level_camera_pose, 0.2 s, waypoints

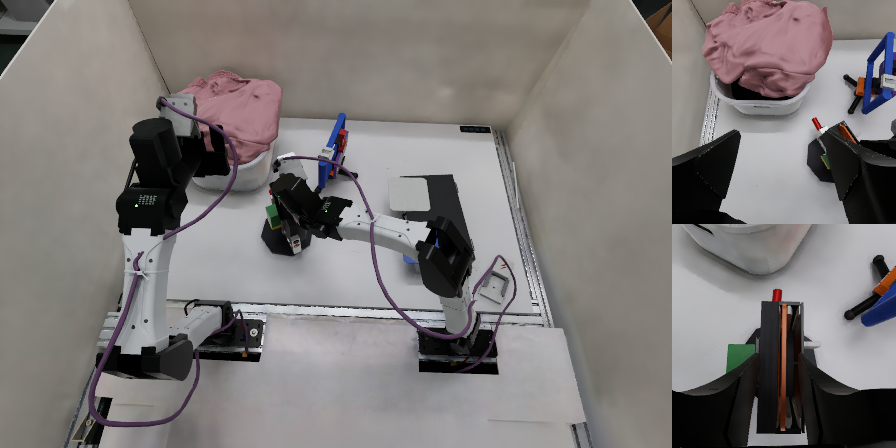R -112 807 522, -41 50 76, 89 5 45, 37. L -267 598 508, 2 35 94, 100 1 -2, 85. Camera 988, 2 87 48, 100 -2 0
R472702380459550576589505545037 L433649377502535594600501498085

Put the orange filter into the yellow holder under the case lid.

R472702380459550576589505545032
